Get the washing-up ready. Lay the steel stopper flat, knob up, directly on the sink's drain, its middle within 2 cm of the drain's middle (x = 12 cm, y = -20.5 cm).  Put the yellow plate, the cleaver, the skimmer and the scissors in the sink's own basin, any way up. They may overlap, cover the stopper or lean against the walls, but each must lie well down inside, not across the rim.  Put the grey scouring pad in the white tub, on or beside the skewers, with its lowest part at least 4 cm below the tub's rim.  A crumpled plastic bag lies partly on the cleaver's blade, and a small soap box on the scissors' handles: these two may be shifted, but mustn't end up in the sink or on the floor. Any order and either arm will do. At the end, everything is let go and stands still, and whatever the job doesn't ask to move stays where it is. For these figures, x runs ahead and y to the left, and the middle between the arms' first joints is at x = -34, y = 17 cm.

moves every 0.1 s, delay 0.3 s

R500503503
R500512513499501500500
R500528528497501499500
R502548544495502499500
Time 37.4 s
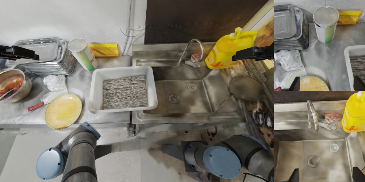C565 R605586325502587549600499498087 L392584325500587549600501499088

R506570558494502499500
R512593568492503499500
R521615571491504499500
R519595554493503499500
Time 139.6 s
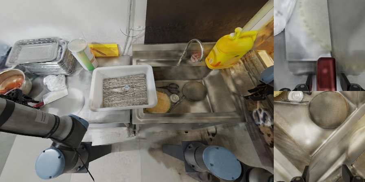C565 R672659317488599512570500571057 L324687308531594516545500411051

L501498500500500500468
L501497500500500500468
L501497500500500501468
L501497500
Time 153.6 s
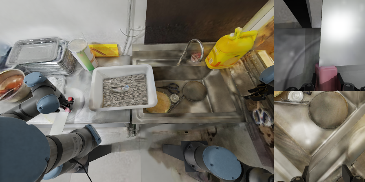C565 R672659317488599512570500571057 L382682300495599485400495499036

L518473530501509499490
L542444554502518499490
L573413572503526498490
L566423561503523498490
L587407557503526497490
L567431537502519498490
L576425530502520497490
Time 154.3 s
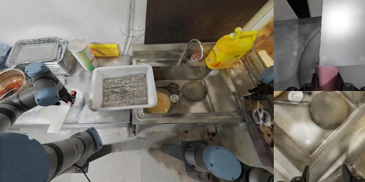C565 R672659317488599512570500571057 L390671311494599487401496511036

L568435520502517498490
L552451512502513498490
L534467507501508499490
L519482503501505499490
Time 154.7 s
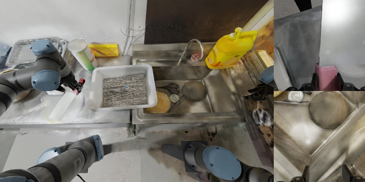C565 R672659317488599512570500571057 L408652322494599490404497529036

L509491501
L504496500
L502498500
hold
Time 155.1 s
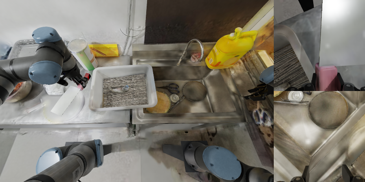C565 R672659317488599512570500571057 L418643324494599491407498537036

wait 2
L504498505500501500490
L516494517501505500490
L536488534503511500490
L564482553505518499490
L597476570507526498490
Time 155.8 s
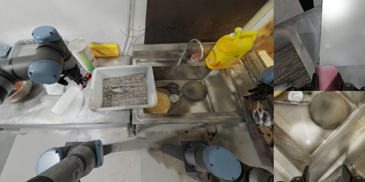C565 R672659317488599512570500571057 L419641325494600492408498539036

L585480559506522498490
L615479563508527498490
L590486545506520498490
L625485547507526497490
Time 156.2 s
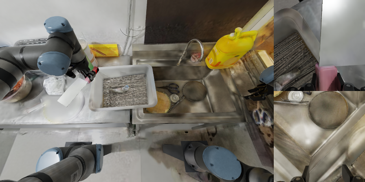C565 R672659317488599512570500571057 L429638334494600495412497548036

L599489533505520498490
L641489532507527496490
L612492521505521497490
L654493513507527495490
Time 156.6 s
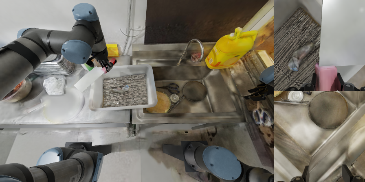C565 R672659317488599512570500571057 L457633349496600503425495566036

L621496506505521496490
L661498493506527495490
L625500490504521496490
L659502472505526495490
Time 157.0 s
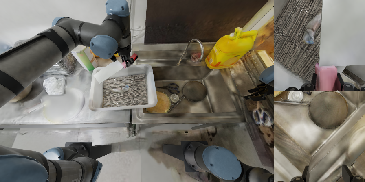C565 R672659317488599512570500571057 L487630355500600508440493580036

L622503474504520496490
L649506455504524494490
L613505462503518496490
L631508445504521495490
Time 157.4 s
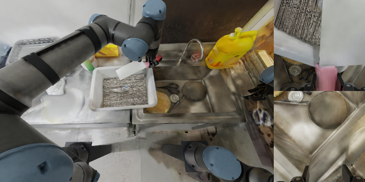C565 R672659317488599512570500571057 L517629353505599512454492589036

L598507456503516496490
L607509443503518495490
L602510440502517495490
L587509445502515496490
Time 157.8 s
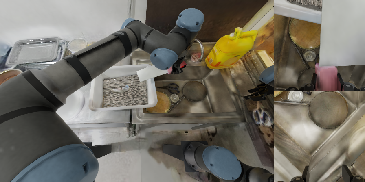C565 R672659317488599512570500571057 L549630344511598513471490595036

L562507459501511497490
L538505474501506498490
L520504486500503499490
L510503494
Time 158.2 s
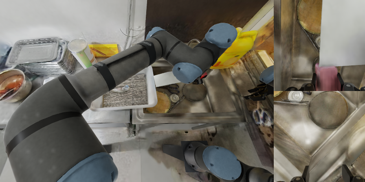C565 R672659317488599512570500571057 L576632329518597514486489598036

L505503498
L502502499
L501502500
L500502500
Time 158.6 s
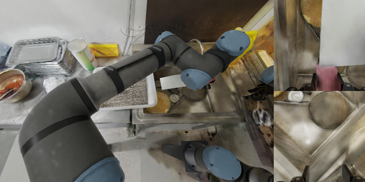C565 R672659317488599512570500571057 L583632324520597513489489599036

L500502500
L500502500
L500502500
L500502500
L500502500
L500502500
L500502500
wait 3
L502510502500501502490
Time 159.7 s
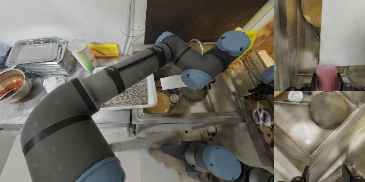C565 R672659317488599512570500571057 L583633324520597513489489599036

L508538505499502505490
L515580508498503511490
L520626509498505517490
L517611507498504515490
L515642504497506519490
L510608502498504514490
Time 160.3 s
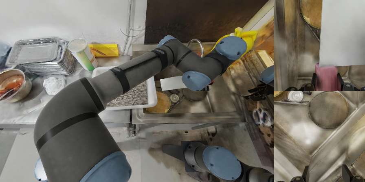C565 R672659317488599512570500571057 L585642325516598512491489599036

L506637497497506517490
L503606496498505513490
L498632491498506517490
L497600493499505513490
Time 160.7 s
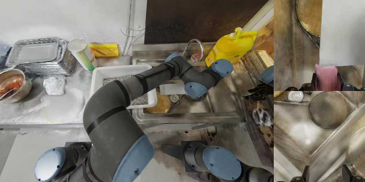C565 R672659317488599512570500571057 L589673326502600509496491600036

L492618488498506515490
L488619486498506515490
L487605486498505513490
L489577489499504510490
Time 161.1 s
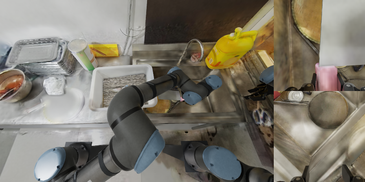C565 R672659317488599512570500571057 L589701324490599508502493600036

L493547493499503506490
L496524497500502503490
L498511499
L500504500
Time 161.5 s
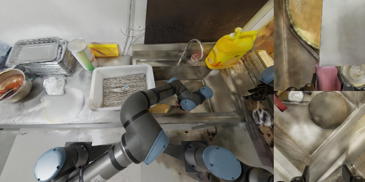C565 R672659317488599512570500571057 L586726321480598507507495600036

hold
hold
hold
hold
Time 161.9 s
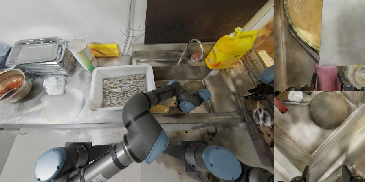C565 R672659317488599512570500571057 L585731321478597507508495600036

L500504501
L500508501
L500512501
L500512500
L500511500
L500511500
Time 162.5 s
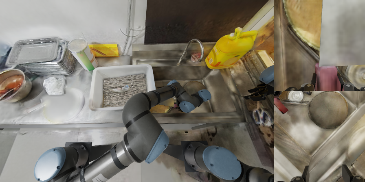C565 R672659317488599512570500571057 L586732321478597507508495600036

L500508500500499500514
L500506500
L500503500500499500515
L500501500500500500515
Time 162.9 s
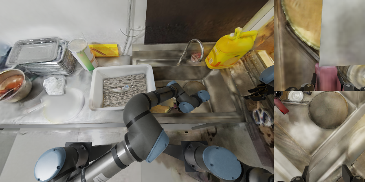C565 R672659317488599512570500571057 L586734321478597507508495600036

L500494500500500500518
L499489500500500500506
L499487500500500500506
L500481500500500500511
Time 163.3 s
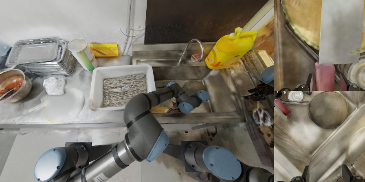C565 R672659317488599512570500571057 L586735321478597507508495600049

L500478500500500500506
L500480500500500500505
L499485500500500500505
L499490500
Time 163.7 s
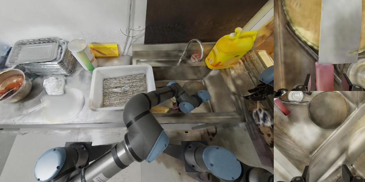C565 R672659317488599512570500571057 L586733321478597507508495600055

L499493500
L499496500
L500496500
L500497500
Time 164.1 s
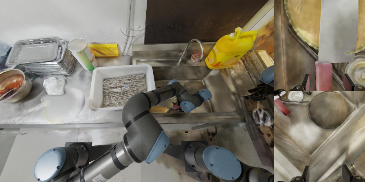C565 R672659317488599512570500571057 L586730321478597507508495600060

hold
hold
hold
L499488503
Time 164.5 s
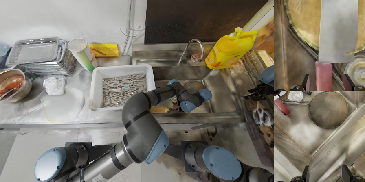C565 R672659317488599512570500571057 L586729321478597507508495600060

L495460509499497498500
L487419516499494496500
L475375521498490494500
L477390518498491495500
L465364517498488494500
L472399511498491496500
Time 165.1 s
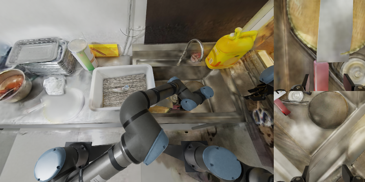C565 R672659317488599512570500571057 L585723322479597507507495600060

L459376508498489495500
L467406505498492496500
L454386501498490495500
L446378496498489494500
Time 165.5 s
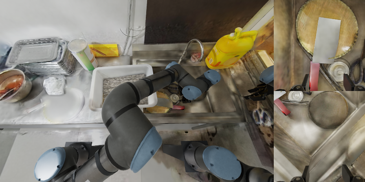C565 R672659317488599512570500571057 L578690327483599503497496600060

L455402495498491495500
L454407492498491495500
L462429492499493496500
L472451494499495497500
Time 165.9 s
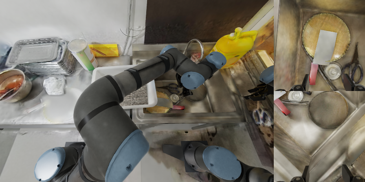C565 R672659317488599512570500571057 L568663327487599501489498599060

L482470496499497498500
L490485498
L495493499
L497498500
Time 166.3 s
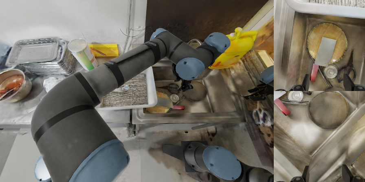C565 R672659317488599512570500571057 L559644326491600499483499599060

hold
hold
hold
hold
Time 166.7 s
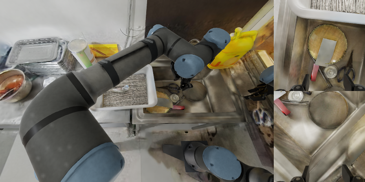C565 R672659317488599512570500571057 L557641325491600498482500598060

hold
hold
hold
hold
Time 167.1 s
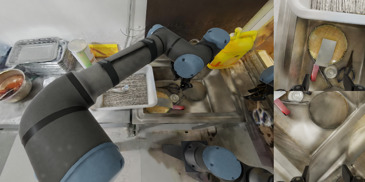C565 R672659317488599512570500571057 L557641325491600498482500598060

hold
hold
hold
hold
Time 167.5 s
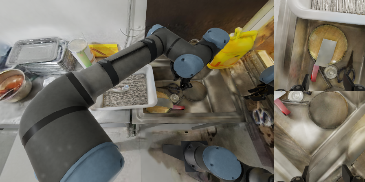C565 R672659317488599512570500571057 L557641325491600498482500598060

hold
hold
hold
hold
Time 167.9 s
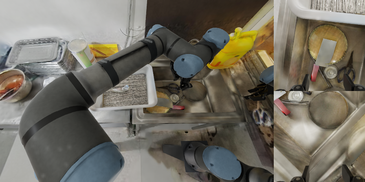C565 R672659317488599512570500571057 L557641325491600498482500598060

done
